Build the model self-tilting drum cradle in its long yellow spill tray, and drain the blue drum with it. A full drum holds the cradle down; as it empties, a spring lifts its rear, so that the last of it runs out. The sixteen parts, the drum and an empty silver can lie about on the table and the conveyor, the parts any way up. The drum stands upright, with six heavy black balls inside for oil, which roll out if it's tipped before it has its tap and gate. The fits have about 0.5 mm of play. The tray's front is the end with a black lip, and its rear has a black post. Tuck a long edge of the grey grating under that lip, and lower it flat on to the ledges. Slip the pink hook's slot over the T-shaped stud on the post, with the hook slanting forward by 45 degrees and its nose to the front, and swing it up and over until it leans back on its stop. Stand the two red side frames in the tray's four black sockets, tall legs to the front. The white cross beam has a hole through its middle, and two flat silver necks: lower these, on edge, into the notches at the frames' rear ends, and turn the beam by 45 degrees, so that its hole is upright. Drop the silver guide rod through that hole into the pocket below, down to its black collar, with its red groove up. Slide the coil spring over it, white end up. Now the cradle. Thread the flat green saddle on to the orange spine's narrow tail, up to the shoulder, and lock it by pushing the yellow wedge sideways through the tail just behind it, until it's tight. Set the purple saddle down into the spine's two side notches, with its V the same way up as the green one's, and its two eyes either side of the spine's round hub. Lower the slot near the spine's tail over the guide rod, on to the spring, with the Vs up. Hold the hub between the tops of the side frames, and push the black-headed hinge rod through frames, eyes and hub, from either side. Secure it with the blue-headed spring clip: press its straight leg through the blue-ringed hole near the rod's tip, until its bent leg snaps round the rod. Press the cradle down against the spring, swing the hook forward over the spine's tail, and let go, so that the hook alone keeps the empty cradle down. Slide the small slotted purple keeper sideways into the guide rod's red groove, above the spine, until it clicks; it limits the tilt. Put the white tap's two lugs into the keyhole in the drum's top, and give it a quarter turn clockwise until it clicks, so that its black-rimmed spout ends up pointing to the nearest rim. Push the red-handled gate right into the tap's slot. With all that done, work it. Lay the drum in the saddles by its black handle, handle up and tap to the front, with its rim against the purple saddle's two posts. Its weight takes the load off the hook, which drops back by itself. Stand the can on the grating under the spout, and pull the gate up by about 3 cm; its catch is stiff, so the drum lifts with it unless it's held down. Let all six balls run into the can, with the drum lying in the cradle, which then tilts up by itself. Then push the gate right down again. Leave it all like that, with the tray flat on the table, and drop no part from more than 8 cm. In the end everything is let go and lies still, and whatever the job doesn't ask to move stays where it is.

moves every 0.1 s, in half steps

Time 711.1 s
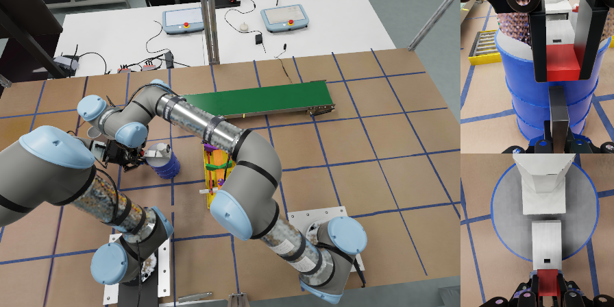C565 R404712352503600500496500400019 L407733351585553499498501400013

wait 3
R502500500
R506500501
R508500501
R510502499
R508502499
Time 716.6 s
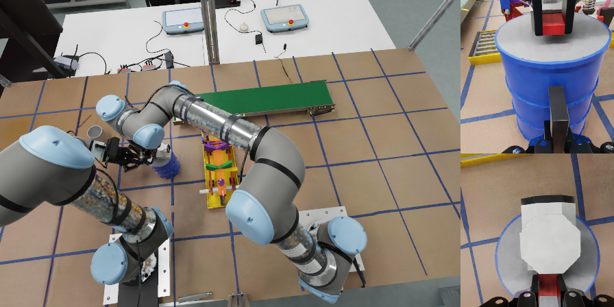C565 R417712352503600500497500400019 L407733351585553499498501400013

R504500500
hold
hold
R502500500500500498529
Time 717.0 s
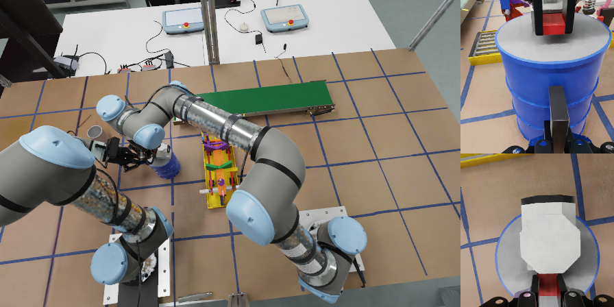C565 R417712352503600500497500400019 L407733351585553499498501400013

R502500500500500498529
R502500500500500498529
R502500500500500498529
R500500500500500500521
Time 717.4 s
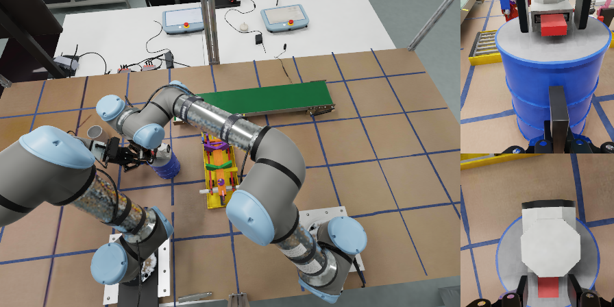C565 R418711352503600500497500400045 L407733351585553499498501400013

R500502500500500500506
hold
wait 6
R498488500
R498476500
